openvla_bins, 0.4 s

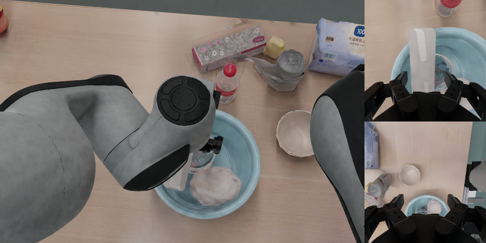R 253 17 604, 1 33 94, -8 94 -33, 85. L 10 46 816, 2 22 97, 97 23 -8, 72. Camera 883, 0 -31 -95

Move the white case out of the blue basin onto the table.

128 128 128 128 128 128 255 128 128 128 128 128 128 216
